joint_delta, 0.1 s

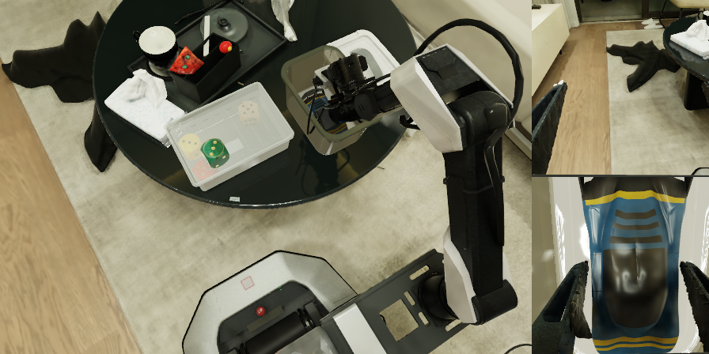R joints -6 137 -70 -7 3 -5, 476 -374 35, 48 0 -88, -1 -100 0, 65. L joints 2 1 0 -1 -1 0, 123 328 265, 100 1 -2, 1 -100 -3, 101. Camera 162 -23 742, 32 -18 -93, -49 -87 0

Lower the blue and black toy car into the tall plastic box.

R497509501480501502459
